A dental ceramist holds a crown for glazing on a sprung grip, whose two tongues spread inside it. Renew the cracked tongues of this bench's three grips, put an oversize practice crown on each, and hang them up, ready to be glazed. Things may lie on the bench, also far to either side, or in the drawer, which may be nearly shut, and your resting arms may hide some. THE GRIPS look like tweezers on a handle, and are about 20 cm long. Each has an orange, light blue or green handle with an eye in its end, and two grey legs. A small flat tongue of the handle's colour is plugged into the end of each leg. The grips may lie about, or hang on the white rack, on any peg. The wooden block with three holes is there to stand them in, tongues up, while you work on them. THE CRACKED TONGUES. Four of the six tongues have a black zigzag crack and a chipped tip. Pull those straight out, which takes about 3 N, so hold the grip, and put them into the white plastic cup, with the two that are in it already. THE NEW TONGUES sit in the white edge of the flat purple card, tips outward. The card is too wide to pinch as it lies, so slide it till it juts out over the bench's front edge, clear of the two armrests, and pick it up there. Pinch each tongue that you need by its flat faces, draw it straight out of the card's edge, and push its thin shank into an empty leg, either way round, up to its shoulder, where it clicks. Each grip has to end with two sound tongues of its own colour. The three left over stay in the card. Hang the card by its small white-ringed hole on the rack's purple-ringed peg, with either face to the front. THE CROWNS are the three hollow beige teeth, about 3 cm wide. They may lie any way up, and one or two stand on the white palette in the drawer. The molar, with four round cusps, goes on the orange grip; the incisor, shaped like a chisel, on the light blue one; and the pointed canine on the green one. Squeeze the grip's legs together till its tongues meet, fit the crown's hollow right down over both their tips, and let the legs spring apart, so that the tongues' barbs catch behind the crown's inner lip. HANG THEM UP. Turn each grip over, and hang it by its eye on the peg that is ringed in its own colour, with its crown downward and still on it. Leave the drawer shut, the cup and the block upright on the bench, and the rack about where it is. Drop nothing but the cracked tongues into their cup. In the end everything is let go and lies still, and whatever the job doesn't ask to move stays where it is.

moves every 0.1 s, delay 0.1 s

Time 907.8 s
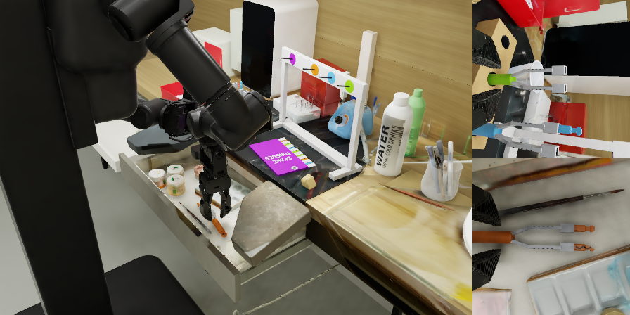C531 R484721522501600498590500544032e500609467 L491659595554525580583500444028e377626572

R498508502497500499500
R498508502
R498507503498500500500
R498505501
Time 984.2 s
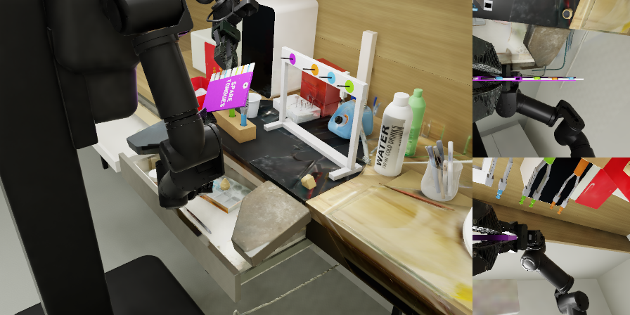C531 R477642563508442581428440465007e473621461 L492619573500550414429439464014e415559641

L500501495e499507500
L500501496e499507500
L501501496
L501501497
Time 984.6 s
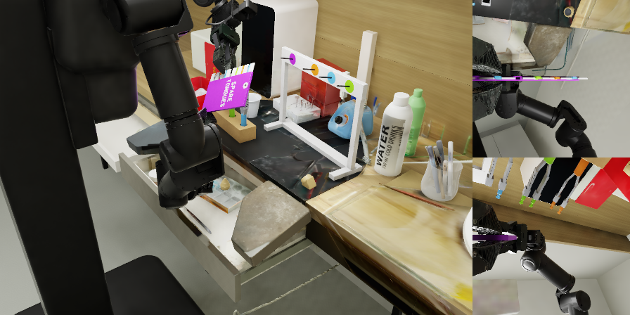C531 R477642563508442581428440465007e473621461 L491621571500550414429439464014e415561641

L502498498500500499495
L502496500500500499495
L503496501
L503496501
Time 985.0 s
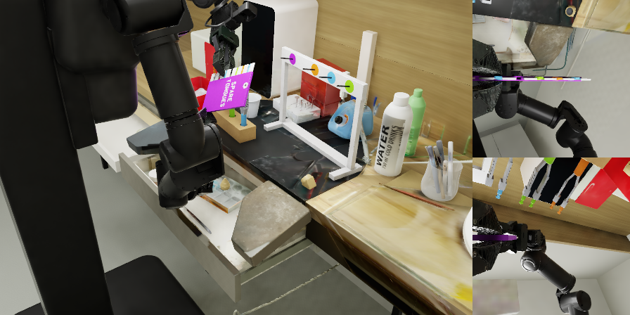C531 R477642563508442581428440465007e473621461 L491622570500550414430439464008e415561641

L503496501
L503496501
L503496501
L502497501500500499493
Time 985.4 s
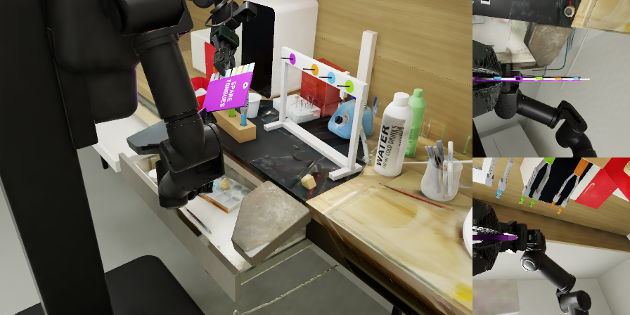C531 R477642563508442581428440465007e473621461 L492621570500550414429439464006e415561641

L501499501500500499493
hold
hold
hold
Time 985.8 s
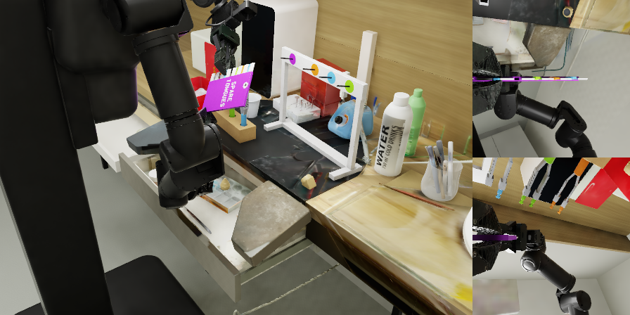C531 R477642564508442581428440465007e473621461 L492621571501550414428440464004e415561641

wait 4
L501497503
L503493506
L505489511
R501502499 L507486515
L508483517
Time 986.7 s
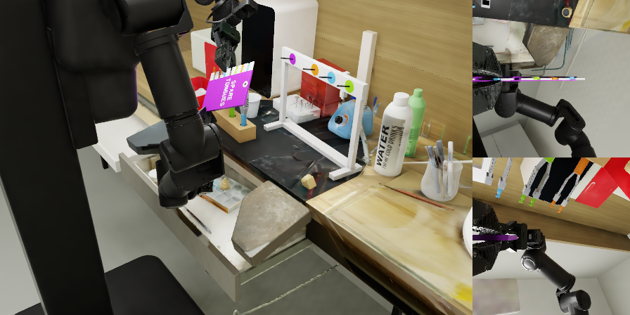C531 R477642563508442581428440465007e473621461 L493617574501550413428440465004e415559641

L507482518
L508490514504499498497
R499499501 L508498508507499497497
L508505504512500496497
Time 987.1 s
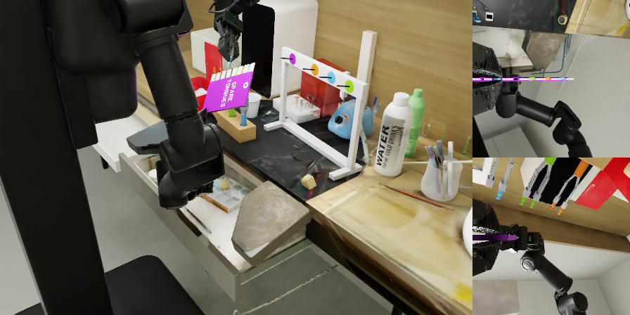C531 R478642563508443581428440465007e473621461 L496613580503556417427444460004e416555641

L510508502516499494497
L510509500518500493497
L510509500518501493497
L510509500518501493497
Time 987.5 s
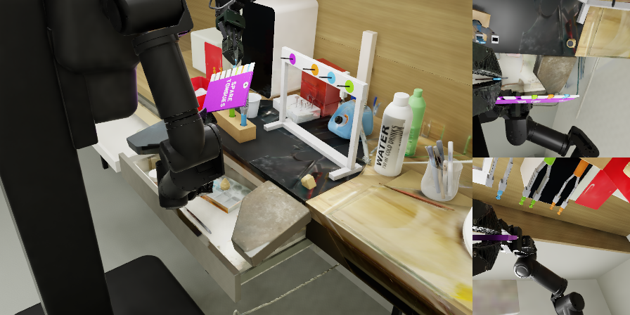C531 R477642563508443581428440465007e473621461 L501618581510574434423463447004e418552641

L509510500518501494497e510496496
L509509500518501495497e513497494
L510509498517501494497
L510512499518501495497
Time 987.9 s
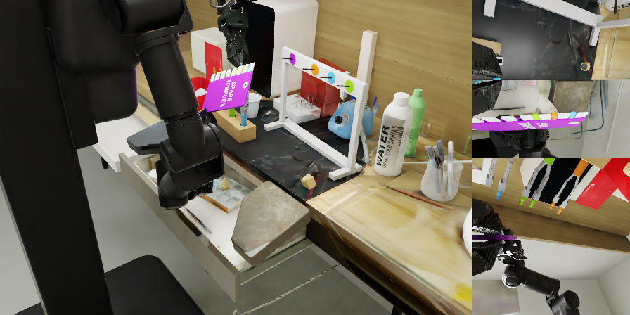C531 R477642564508442581428440465007e473621461 L505621582516586452422482441004e422550639

L509511500518502496497
L505507498511502497497
L502508499505501499497
L500511501503500500497
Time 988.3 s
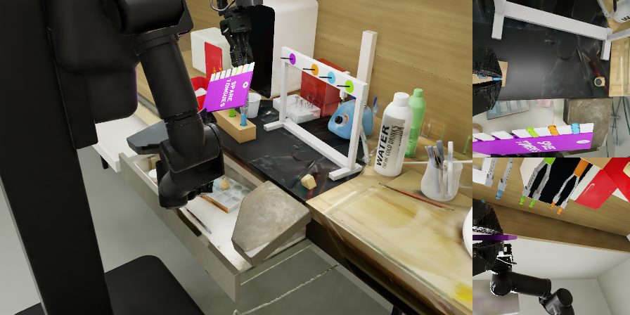C531 R477642564508442581428440465007e473621461 L508624582520592467420496440004e427548636

L500512500503500500497
L499511500503500500497
L499511500503500500497
L499511500503501500497
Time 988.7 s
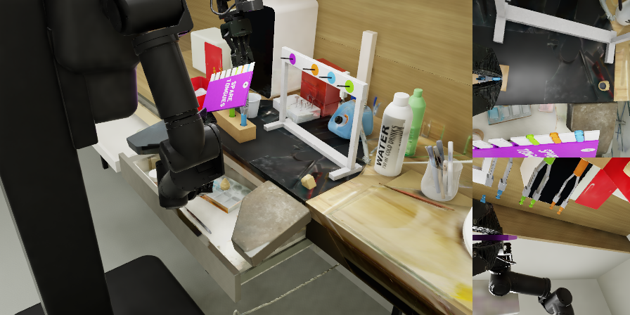C531 R477642564508442581428440465007e473621461 L508627582521593470420498439004e428549636

L499511500503501500497
L499507500
L498505500
L498503500
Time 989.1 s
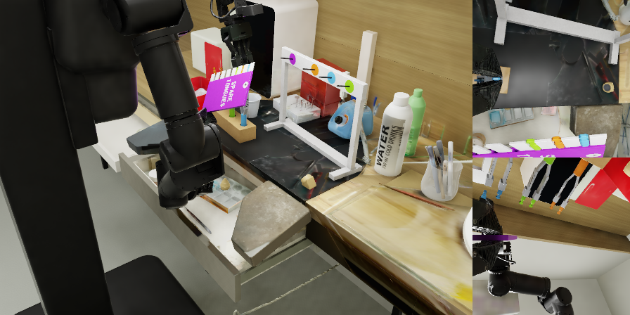C531 R477642564508442581428440465007e473621461 L509629583521594472420500440004e428550635

L498503500
L498503500
L499503500
L499503500
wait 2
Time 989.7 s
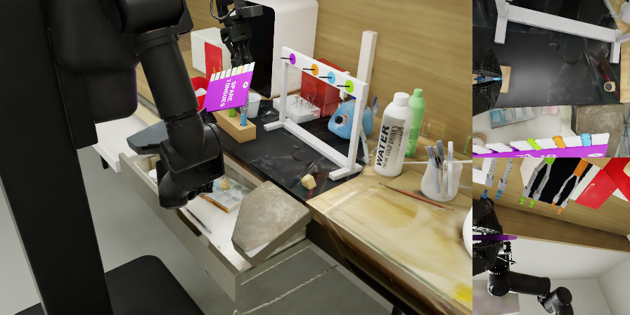C531 R477642564508442581428440465007e473621461 L508630582521594472420500440004e429550635

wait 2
L500503500501500501497
L500506500
L500505499
L499504500
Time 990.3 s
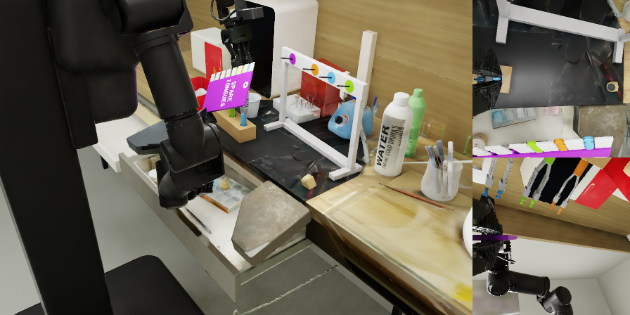C531 R477642564508442581428440465007e473621461 L508632583520594473420500440004e429551635

L500502499
L500502499
L500502500
L500503500
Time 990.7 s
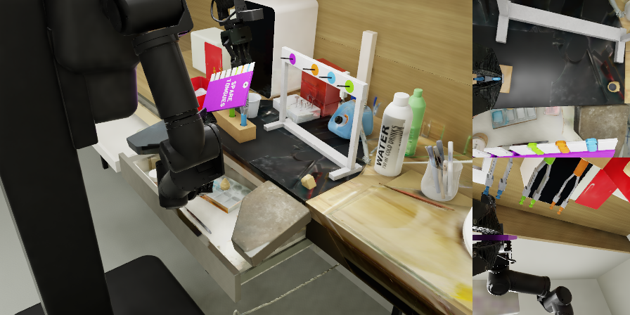C531 R477642564508442581428440465007e473621461 L508632583520594473420500440004e429551635

L500503500
L500503500
L500503500
L500502500
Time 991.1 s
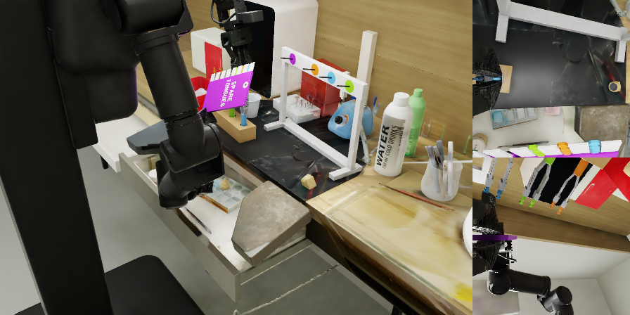C531 R477642564508442581428440465007e473621461 L508634582520594473420500440004e429552635

hold
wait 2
L501503500
L501506500
L500507500
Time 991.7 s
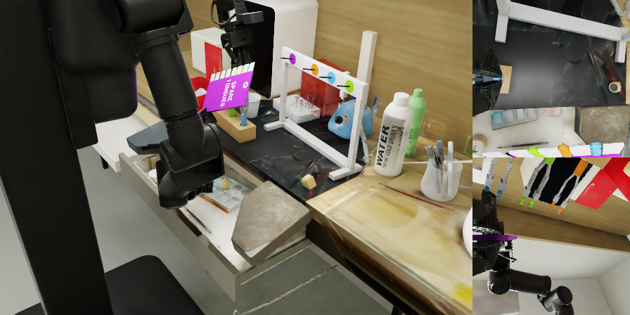C531 R477642564508442581428440465007e473621461 L508635583520594473420500440004e429552635

L498506499
L497506499
L496505499
L498503500
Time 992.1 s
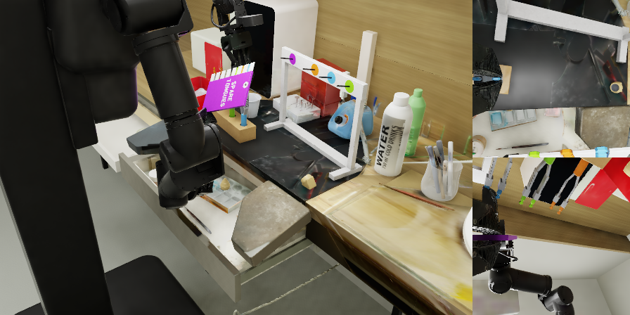C531 R477642564508442581428440465007e473621461 L508636582520594473420500440004e429553635

hold
hold
L498501500
L498501500
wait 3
L499500500501500501497
L500498500
L499501500
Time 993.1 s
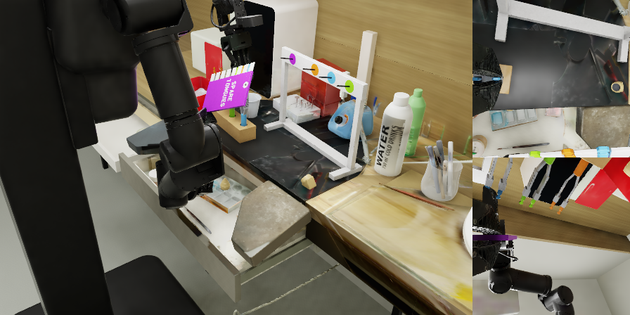C531 R477642564508442581428440465007e473621461 L508636582519594474420500440004e429553635

L498503501
L497505500
L497504500
L497504500
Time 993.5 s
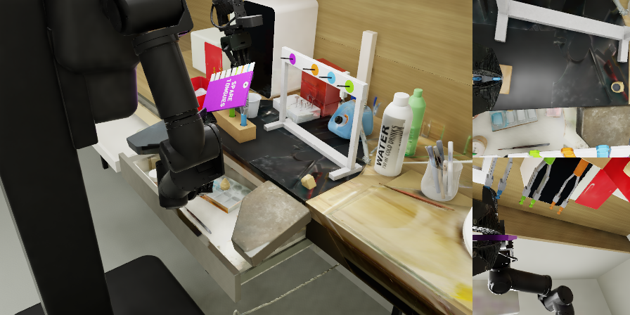C531 R477642564508442581428440465007e473621461 L508636582520594474420501440004e429553635

L497504500
L497504500
L497504500
L497504500
L497504500
L497504500
L497504500
L497504500
L497504500
L497504500
L497504500
L498502500500506501497
L498500499501513500497
L498500501502516500497
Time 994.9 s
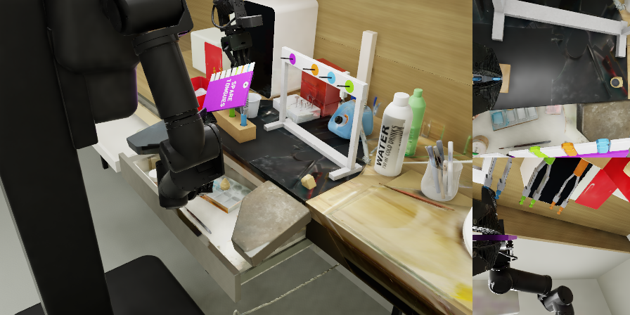C531 R477642564508442581428440465007e473621461 L508636581518594472415501448004e429552635

L497500502501517500497
L498500503501517500497
L499500503501516500497
L500500503501509500497
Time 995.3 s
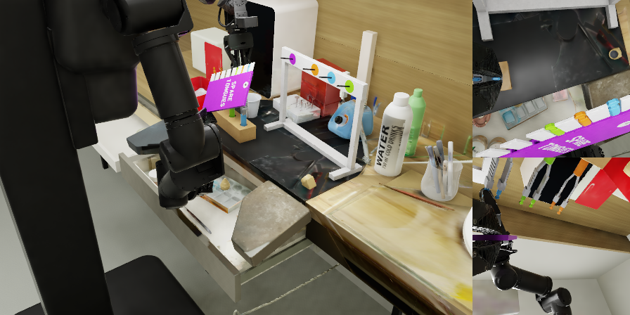C531 R477642564508442581428440465007e473621461 L506636581510594469404501471004e429548635

L501500502
hold
hold
R509499489495501498494 L501500501500500500514
R519499478491502495494 L501500501500500500513
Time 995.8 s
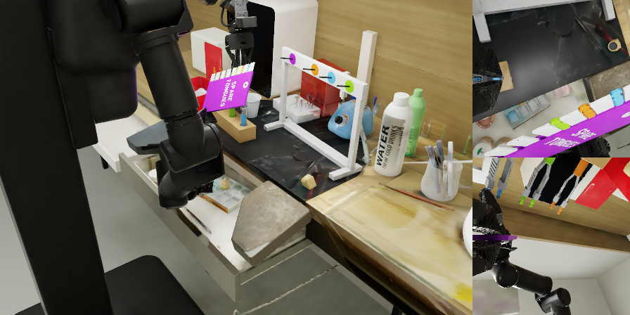C531 R478642563508444582428440466007e474620459 L506637582509595469404500473005e429548635

R517501479493501495494 L501500500500500500511
R518499481492500495494 L501499499
R521494479490501494494 L501499499
R529493475489501491494 L501484499
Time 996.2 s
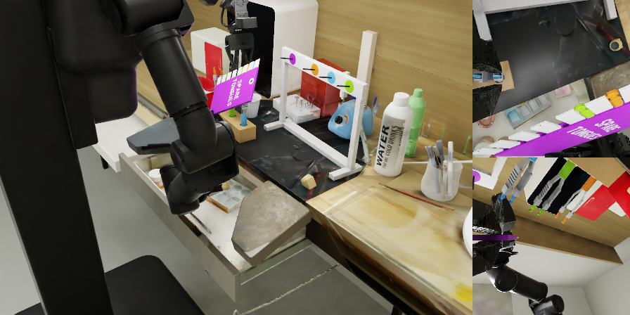C531 R487641554505456590422443476007e484612449 L506636582508595469404500473016e429546635

R528492478489500491494 L500469499
R518494487494500494494 L503472499
R518494488494500494494 L498482498500497496500
R521491489492499493494 L490487496500494496500
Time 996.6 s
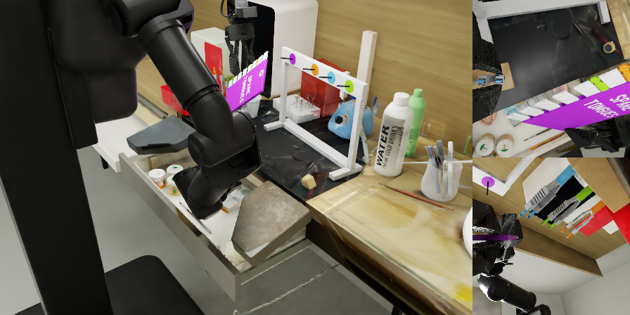C531 R495638549500465594417448481007e494601440 L505629582512595470405502469016e426544636

R531489487490499490494 L486488495499492495500
R531488489490499489494 L486492494499492495500
R529489493490499489494 L478502491498490494505
R529490495491498489494 L473510487498488492505
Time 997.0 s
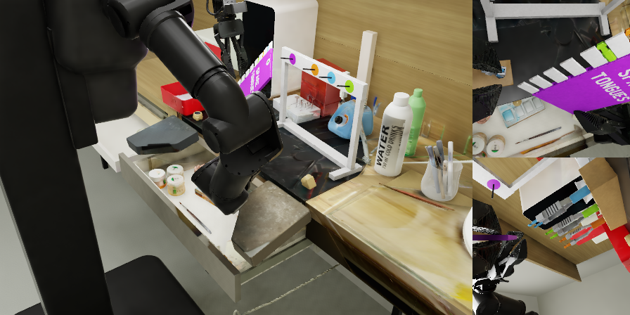C531 R504635546494478597411457485007e500591435 L500627580523593471410509458017e420547639

R526491499493498490494 L470518485497488493510e477539510
R525492502494499491494 L472522484497489494508e479542506
R519493503495499493494 L476522485496490496506
R519495504495499493494 L478524486496491496509
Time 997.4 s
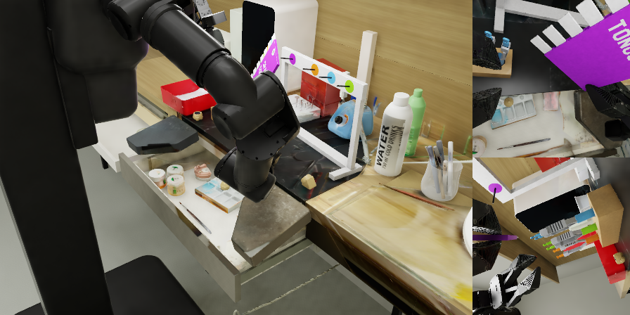C531 R512633546489488599407467486007e505582432 L490635575537589474420516443026e411560642

R518496506495498493494 L480527488496490495507
R519496507496498493494 L477531486496490496505
R513496504498499495494 L484520490497495499500
R512499506497499495494 L484523490497495499506
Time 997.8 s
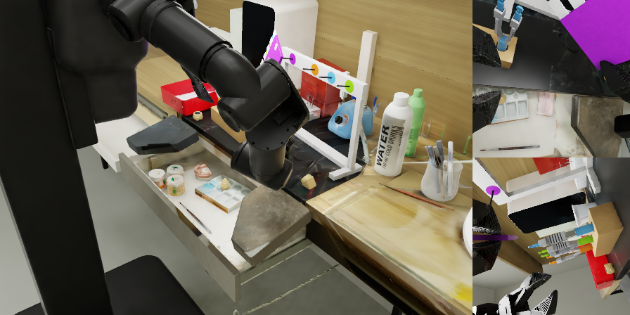C531 R517633549484496599405474484007e507579433 L484645571547585476429520432033e402572642

R513503509496498494494 L489527492497492496506
R519501511496498493494 L479537488495491498505
R513499508498499495494 L485524491496494499500
R511501510498499495494 L486526492496495500505
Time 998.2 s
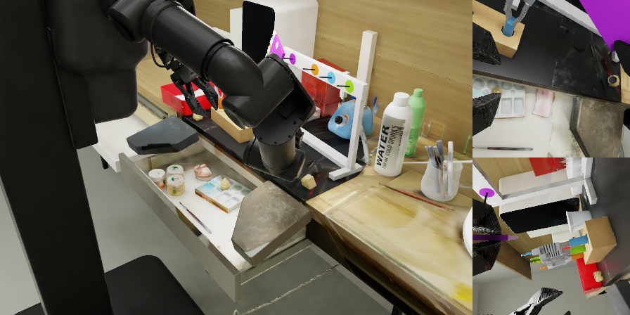C531 R522634552481502598404480482007e509578434 L479655568552582478437519425038e396579640

R512506514496498494494 L493529494496492497505
R516506518496497493494 L485540493495491498500e474527489
R512501512499498495494e502506507 L488527494497494500500e481520491
R509504513499498496494e502509509 L488528494496494501505
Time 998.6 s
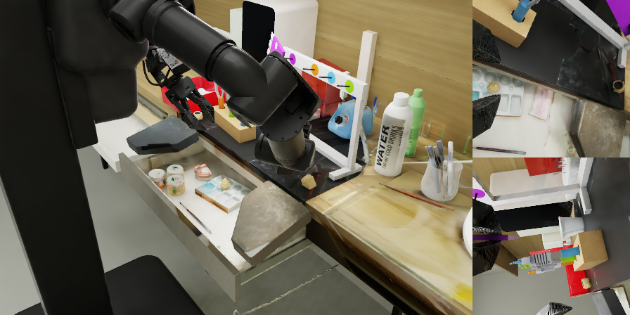C531 R526637558477509597403487478007e511580439 L477666566559578480447519417043e388587637

R509512516497498496494 L499529496495492497505
R510514521497497494494 L491540496494491498500
R508504515499498496494 L491528497496494500500
R507506515499499497494 L493528499497495500500
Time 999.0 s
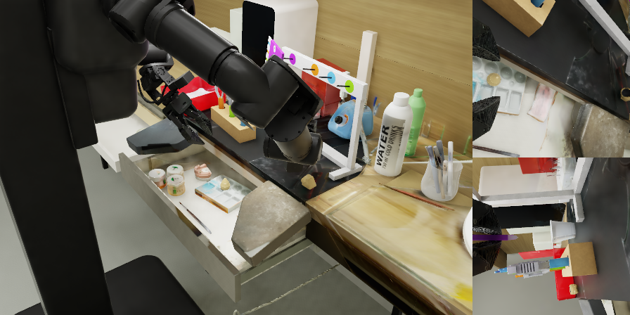C531 R528642563474514596403492475007e512583443 L476677565563575481455515412047e384592634

R507512517498498496494 L501531500495493497500
R508514521498497495494 L496541499494491499500
R506507514499499497494 L495528499497494500500
R506507514499499498494 L499526500497495499500e493515487
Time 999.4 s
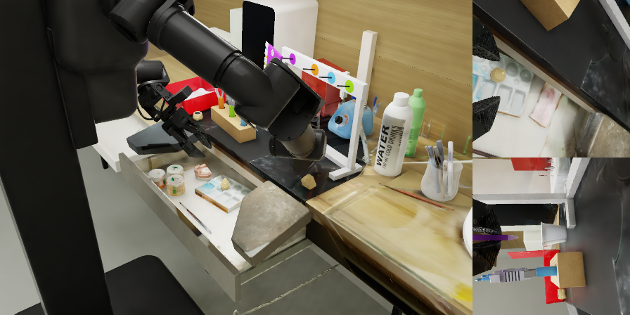C531 R530647569472518594404496472007e514587450 L476688565567572483464512407047e381598629

R507512516499499497494 L505530502494493497500e492519483
R506512519499498497494 L503536504494491498500
R504507513 L501526503497494500500
R507503509 L503520503497496499500
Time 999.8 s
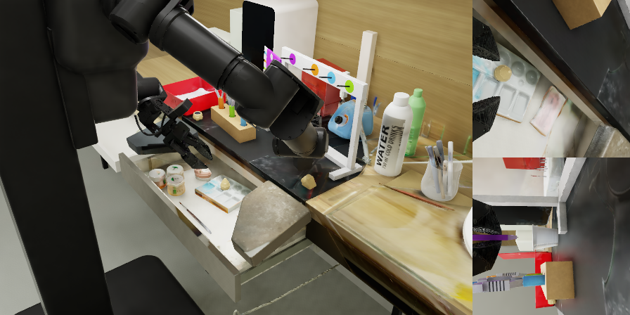C531 R531652575470522593405499470007e515590456 L478700566571569485473507404047e380604624

R508502506500500499494 L506517504496496498500
R508500506 L503518505497496499500
R506499505 L504514504498496499500
R505499504 L504511503499497499500
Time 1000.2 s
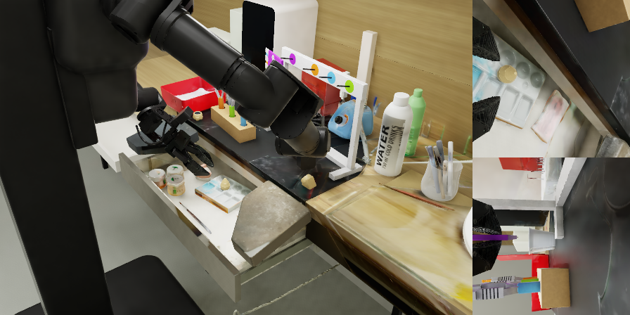C531 R533654577470522593405500469007e515591459 L480706567574566485478503402047e381608620

R505499504 L503509502499498500500
R505498504 L503507502499498500500
R504498503 L504506503498497499500
R504498503 L503507502498498499500
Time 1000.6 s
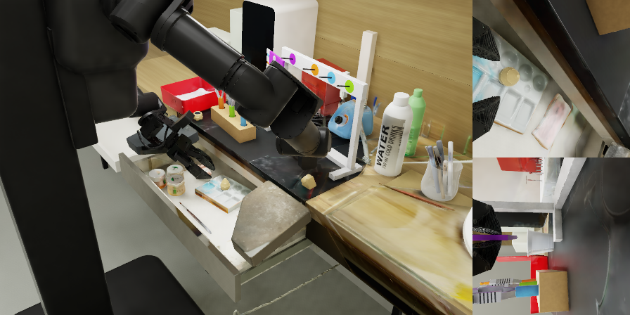C531 R534654577470522593405500469007e515592461 L481709567575565486481501402047e381609618

R504499503 L502508503499498500500
R504498503 L502504502
R503497502 L501501501
R502496501
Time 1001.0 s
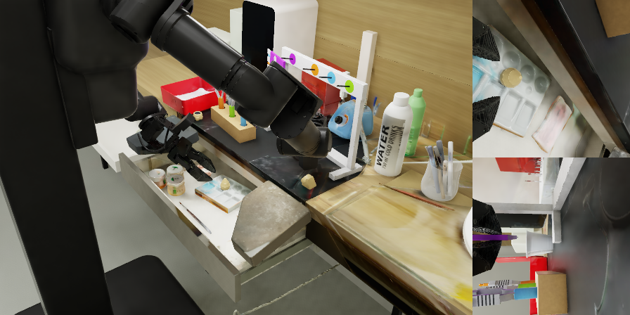C531 R535655578470523593405499469007e515592462 L481711568575565486482501402047e381611616

R502497501 L501500502
R502497501 L502499502
R503497500 L502499501
R502498500
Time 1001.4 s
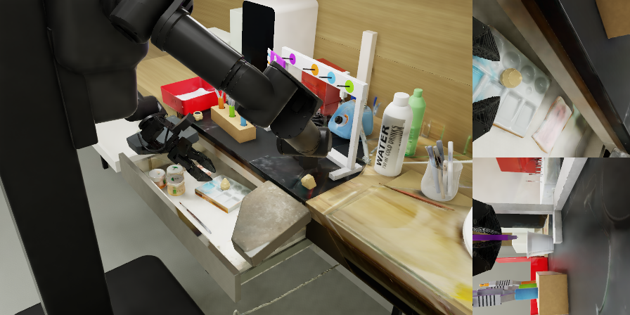C531 R535654578470522593405499469007e515592462 L481711568575565487482501402047e381611616

R502499500
hold
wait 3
R505501504
R510503507
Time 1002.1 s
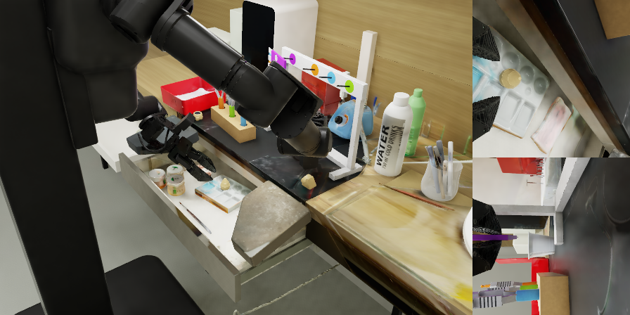C531 R537654579471522593405500470007e515593463 L481711568575565487482500402047e381611616

R507501506
R506501506
R507502505
R507502505
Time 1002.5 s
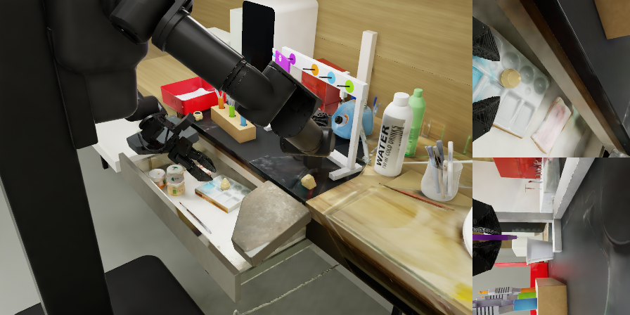C531 R540655581471522593405500470007e515594467 L481711568575565487482500402047e381611616

R506501505
R503501503
R503501503
R504502503
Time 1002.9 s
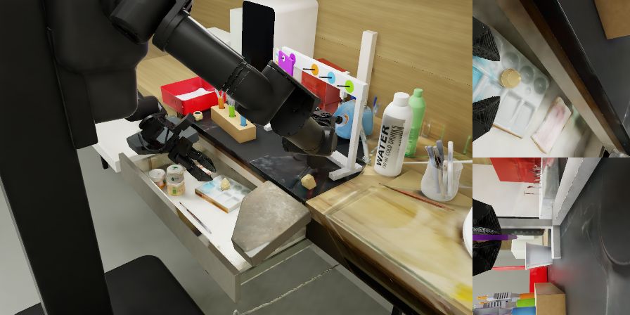C531 R542656582471522593405500470007e514595470 L481711568575565487482500402047e381611616

R505503504
R502502504
R500501502
hold
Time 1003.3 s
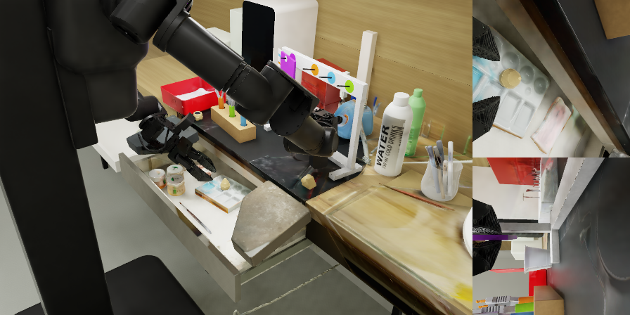C531 R544656583471522593405500470007e514596473 L481711568575565487482500402047e381611616

R498500500
R498500500
hold
hold
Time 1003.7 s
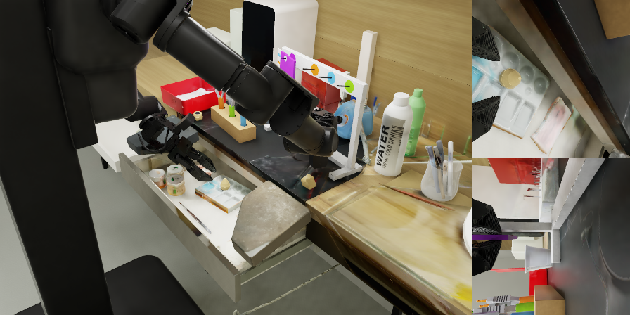C531 R543656583471521593405500470007e514596473 L481711568575565487482500402047e381611616

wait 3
R499501500500500500514
R499501500501500500510
R500501500501500500508
R499502500
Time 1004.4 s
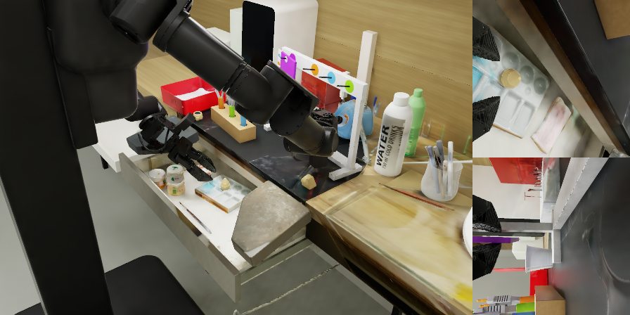C531 R543656583470521593405500470015e514596473 L481711568575565487482500402047e381611616

hold
hold
hold
hold
